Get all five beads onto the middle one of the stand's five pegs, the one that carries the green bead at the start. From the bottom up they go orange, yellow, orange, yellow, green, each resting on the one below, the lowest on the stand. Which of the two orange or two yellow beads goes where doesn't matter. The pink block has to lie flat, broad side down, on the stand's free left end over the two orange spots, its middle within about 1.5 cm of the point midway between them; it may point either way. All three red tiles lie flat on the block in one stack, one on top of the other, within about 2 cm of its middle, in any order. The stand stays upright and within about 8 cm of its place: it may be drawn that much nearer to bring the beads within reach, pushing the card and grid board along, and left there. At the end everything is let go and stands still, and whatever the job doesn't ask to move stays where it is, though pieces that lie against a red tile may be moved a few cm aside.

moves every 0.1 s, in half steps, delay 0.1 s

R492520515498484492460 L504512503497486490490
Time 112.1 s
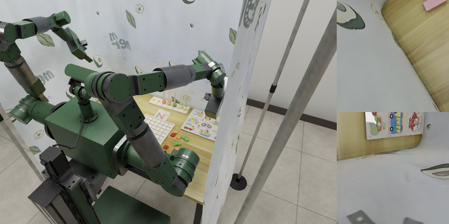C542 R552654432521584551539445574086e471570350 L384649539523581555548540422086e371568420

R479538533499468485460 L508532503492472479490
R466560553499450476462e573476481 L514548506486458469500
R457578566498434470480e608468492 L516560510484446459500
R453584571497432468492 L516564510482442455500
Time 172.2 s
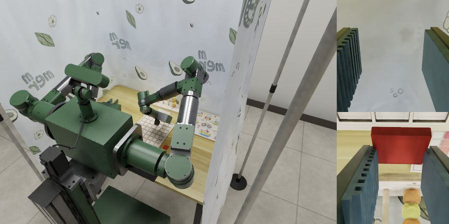C542 R491734500531576558412500547023e529623444 L413722527517527595402500517033e404642515

R429498585
R429498585
R432498583
R435498580
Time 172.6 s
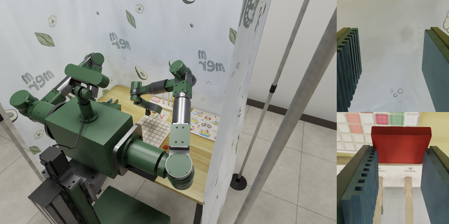C542 R476733520530576557411500546023e517631449 L413722527517527595402500517033e404642515

R451504567e462558517
R464508558e474558515
R480512541500498500490
R495508534
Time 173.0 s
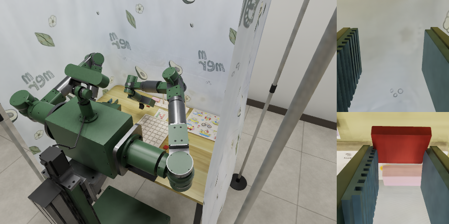C542 R467734534530576557411500546023e509641452 L413722527517527595402500517033e404642515

R500510527
R504510521e508538507
R504506512e514538506
R504506507
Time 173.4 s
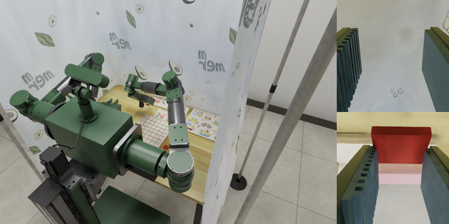C542 R466736539529576558410500545023e508647453 L413722527517527595402500517033e404642515

R504504504
hold
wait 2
R510500520
R519500537
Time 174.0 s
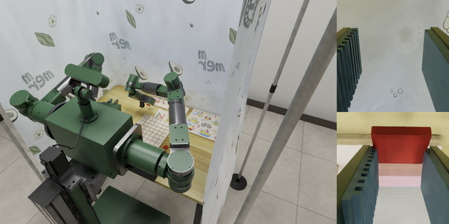C542 R467736540529576558411500545023e509649454 L413722527517527595402500517033e404642515

R525500550
R526500556
R529502557e490536503
R528502555e487538502
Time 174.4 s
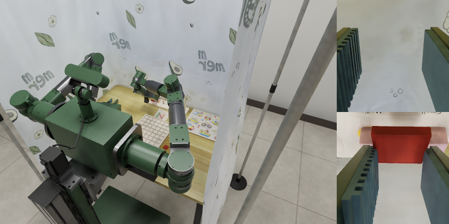C542 R474736552530576558411501545023e508653454 L413722527517527595402500517033e404642515

R522508538
R512512523
R503516510
R498518501
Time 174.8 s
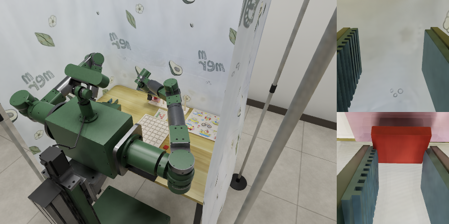C542 R477738559530576558411501545023e506659454 L413722527517527595402500517033e404642515

R500510500
Re503512501
Re503510501
hold
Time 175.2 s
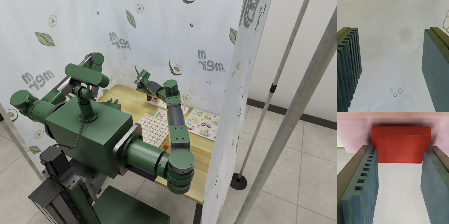C542 R476739559529576558411500545023e505661454 L413722527517527595402500517033e404642515

hold
hold
hold
hold
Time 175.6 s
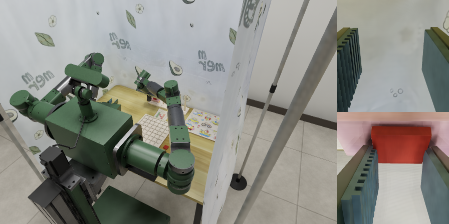C542 R476739559529576558411500545023e505661454 L413722527517527595402500517033e404642515

R500500500500500500514
R500500500500500500510
R500500500500500500505
hold
hold
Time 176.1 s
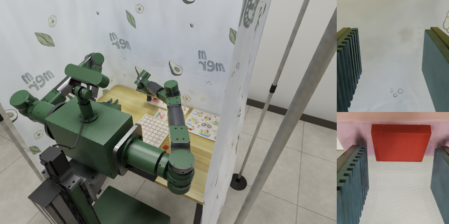C542 R476739559529576558411500545034e505661454 L413722527517527595402500517033e404642515

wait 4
R490484480
R481468463
R482460446
R485458434498500501500
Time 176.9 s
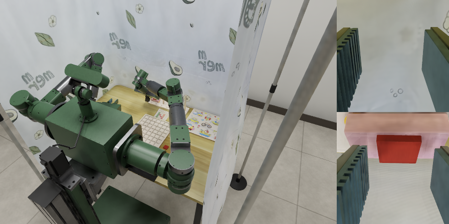C542 R473736553529577557411500545034e509657454 L413722527517527595402500517033e404642515

R501476417496502500500
R518494403496504500500e568476493
R524500392496502502500e573478490
R526502386496502502500
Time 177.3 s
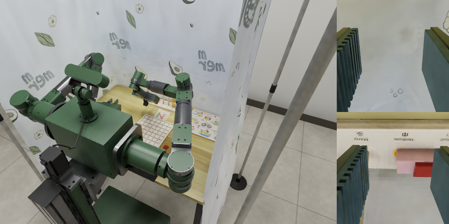C542 R474732534529578555411501546034e520650453 L413722527517527595402500517033e404642515

R525502385495504503500
R526504384495504503500
R527504385496502502500
R527502385495504503500
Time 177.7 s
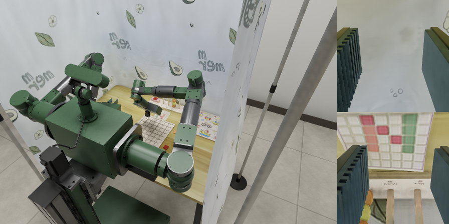C542 R479733508529581551413500549034e533644450 L413722527517527595402500517033e404642515

R526502384495504503500e528460484
R525504385495502503500e519456484
R526504384495502503500
R526504384495504503500
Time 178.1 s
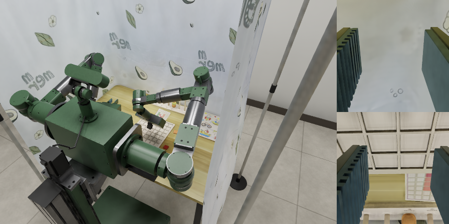C542 R484734482528584547414500551034e539638447 L413722527517527595402500517033e404642515

R526504386
R522504388496502502500e492468493
R519506405495502503500e487468496
R518506424496502500500
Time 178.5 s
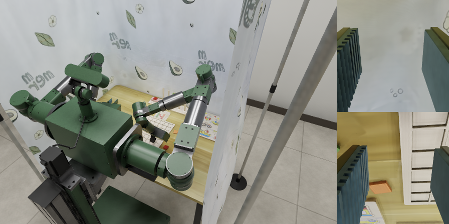C542 R490734458528586544416500554034e541634445 L413722527517527595402500517033e404642515

R514518453
R512530478
R509528495
R506524504
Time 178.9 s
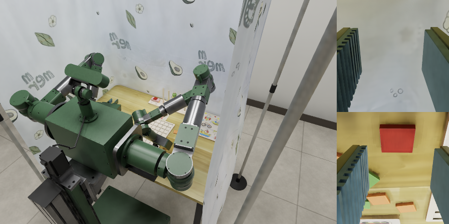C542 R493739450528586542416501554034e540635446 L413722527517527595402500517033e404642515

R504518503
R503512501e500498500
R501506502e499494498
hold
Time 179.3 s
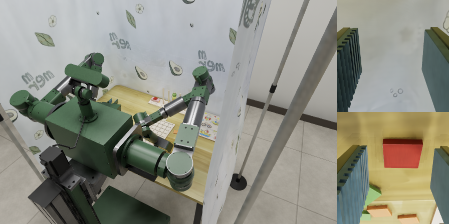C542 R493742450528586542416501554034e540637446 L413722527517527595402500517033e404642515

hold
hold
R506504512
R513508525
R514512527
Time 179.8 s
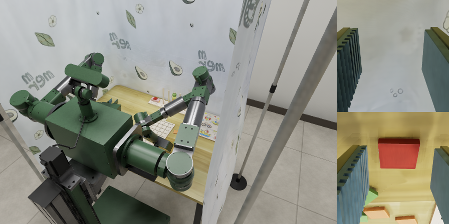C542 R494743452528586542416501554034e540637446 L413722527517527595402500517033e404642515

R513516521
R508518512
R503518505
R501510502e497496499
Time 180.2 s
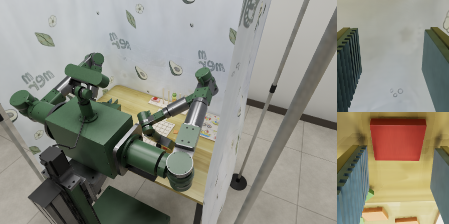C542 R496746456528586542416501554034e543638446 L413722527517527595402500517033e404642515

Re499490498
hold
hold
hold
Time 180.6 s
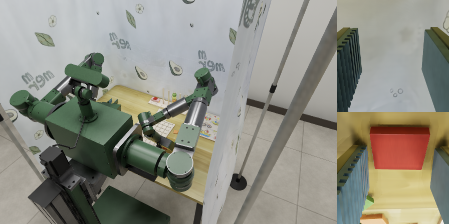C542 R496747456528586542416501554034e543639446 L413722527517527595402500517033e404642515

R500500500498500501466
R500500500498500501466
R500500500500500500477
R500500500500500500477
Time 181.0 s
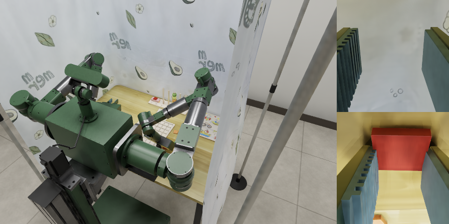C542 R496747456528587542416501554023e543639446 L413722527517527595402500517033e404642515

R500500500500500500477
hold
R500474500
R499450503
R494448519
R488452535501498502490e500446482
R478472563501494502490e490460489
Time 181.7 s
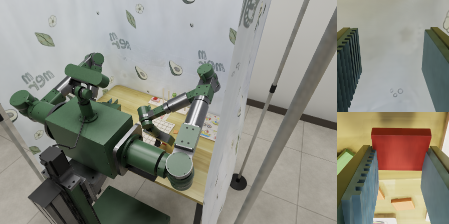C542 R495738458527587542416501554023e544632443 L413722527517527595402500517033e404642515

R470486587502494499490
R461492600500494500490
R457496609500492500490
R457496609500492500490e460502514
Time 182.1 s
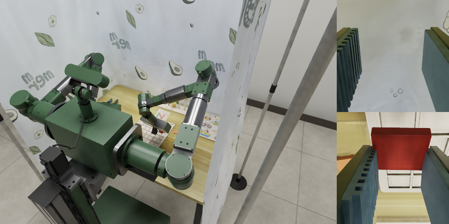C542 R489735478525586544413501549023e541628443 L413722527517527595402500517033e404642515

R457496609500492500490e456502515
R457496611500492500490
R457498609501492502490
R456498607500492500490
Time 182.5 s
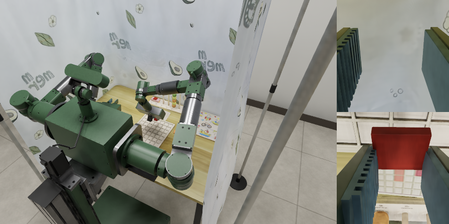C542 R480734503523586545410501543023e532631446 L413722527517527595402500517033e404642515

R456498607500492500490
R461498609501494502490
R464500606500494500490
R478506590
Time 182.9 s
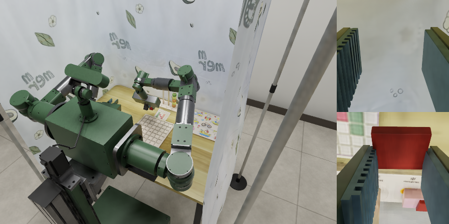C542 R471733527520586547407501538023e523639451 L413722527517527595402500517033e404642515

R493510575500496500490
R504512556
R512512541
R509508531
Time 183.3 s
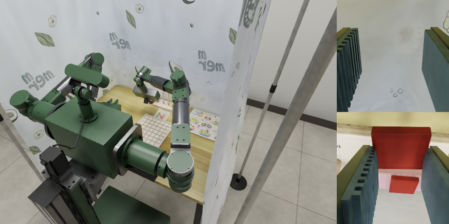C542 R471734542519586547407501535023e515647453 L413722527517527595402500517033e404642515

R507506523
R505504513e502524504
R503504510e505524502
R502504504
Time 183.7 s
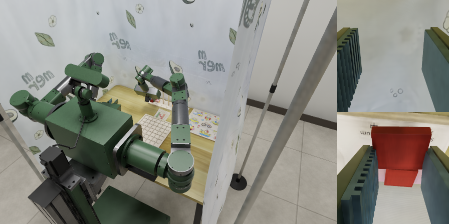C542 R471735546518586547406501535023e514651454 L413722527517527595402500517033e404642515

hold
hold
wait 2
R508500521
R514500540
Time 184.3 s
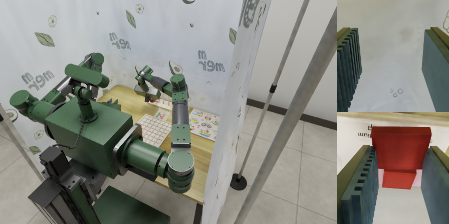C542 R472736547519586547406501535023e513653454 L413722527517527595402500517033e404642515

R516500550
R516502555
R513508538
R504514521
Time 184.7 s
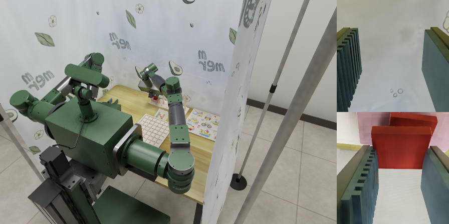C542 R477736558519586547407502535023e506657454 L413722527517527595402500517033e404642515

R500516509
R499518503
R500510500
hold
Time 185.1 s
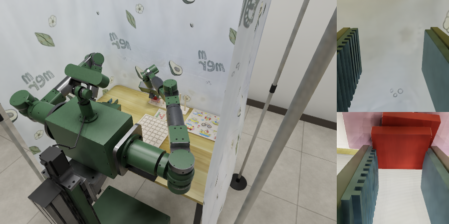C542 R477739560519586547407501535023e503660454 L413722527517527595402500517033e404642515

hold
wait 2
R500500500500500500514
R500500500501500502510
R500500500501500502505
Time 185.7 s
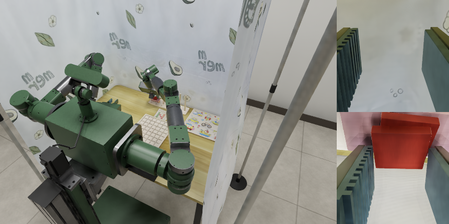C542 R477739560519586547406501535028e503660454 L413722527517527595402500517033e404642515

hold
R492484479
R485468461
R491460446500508500500e551472499
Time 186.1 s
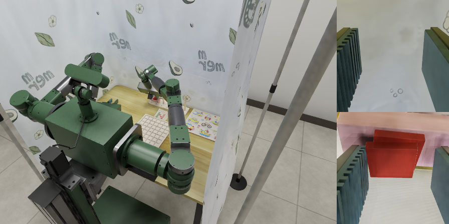C542 R474738556518587547406500535034e507659454 L413722527517527595402500517033e404642515

R493460432500514500500e548470498
R512476431502526499500
R528492432503540496500
R535500422503550496500
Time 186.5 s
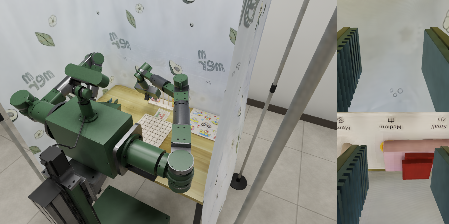C542 R474731544523586545411500546034e515653454 L413722527517527595402500517033e404642515

R536504412503554496500
R539504409503556496500
R540502410503558496500
R539502409502558495500
